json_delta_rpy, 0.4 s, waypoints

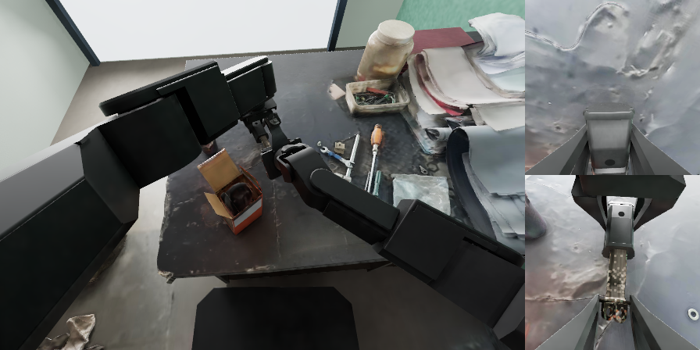R 578 11 43, 67 33 -67, 46 -89 1, 30. L 679 54 33, 0 0 -100, 40 -92 0, 34. Base. Camera 217 27 547, 50 1 -86, 0 -100 -2

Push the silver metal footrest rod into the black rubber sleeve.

{"right": {"position": {"x": 16.1, "y": 9.5, "z": -4.6}, "rotation": {"roll": -0.4, "pitch": 0.1, "yaw": 0.6}, "grip": 0.00}, "left": {"position": {"x": 0.0, "y": 3.0, "z": -1.1}, "rotation": {"roll": 0.2, "pitch": 0.1, "yaw": -0.1}, "grip": 0.00}, "base": {"forward": -0.1, "left": -0.1, "turn_left": 0.0}}
